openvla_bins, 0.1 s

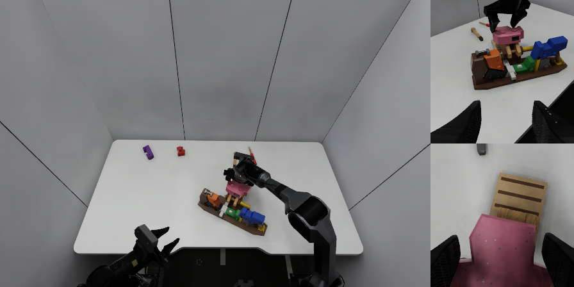R 107 159 985, 1 33 94, 97 21 -8, 70. L -144 300 720, 61 -21 76, 73 54 -42, 43. Camera 970, 2 -63 -77

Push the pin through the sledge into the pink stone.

129 119 129 129 125 123 178 128 128 128 128 128 128 109
